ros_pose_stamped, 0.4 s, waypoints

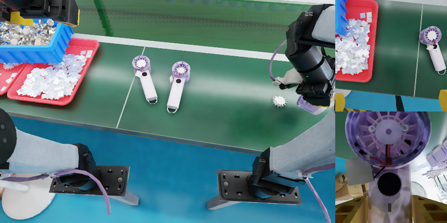R 217 -413 136, -21 -73 -65, 82 -49 29, 39. L 278 277 305, 45 1 -89, 0 -100 -1, 89. Camera -90 -3 549, 51 4 -86, 4 -100 -2
right_pose: {position: {x: 0.2166, y: -0.4127, z: 0.1356}, orientation: {x: 0.817, y: 0.396, z: -0.279, w: 0.313}}
right_gripper: {position: 0.0392}
left_pose: {position: {x: 0.2780, y: 0.2770, z: 0.3048}, orientation: {x: -0.973, y: 0.000, z: -0.231, w: 0.004}}
left_gripper: {position: 0.0895}

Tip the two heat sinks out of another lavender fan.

right_pose: {position: {x: 0.2352, y: -0.3722, z: 0.1242}, orientation: {x: 0.904, y: 0.328, z: -0.092, w: 0.257}}
right_gripper: {position: 0.0319}
left_gripper: {position: 0.0897}
